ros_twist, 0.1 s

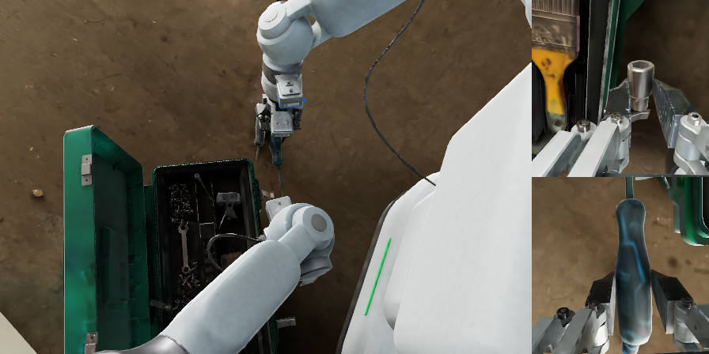R 339 -214 167, -6 28 -96, 87 48 9, 29. L 216 77 179, 2 17 -99, -78 -61 -12, 19. Camera 218 146 1100, 11 -28 -95, -93 -37 0

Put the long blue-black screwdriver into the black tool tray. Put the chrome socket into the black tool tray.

right_twist: {linear: {x: 0.036, y: 0.073, z: 0.028}, angular: {x: 0.03, y: -0.02, z: 0.02}}
right_gripper: {position: 0.000}
left_twist: {linear: {x: 0.003, y: 0.033, z: 0.016}, angular: {x: 0.07, y: -0.04, z: -0.04}}
left_gripper: {position: 0.000}
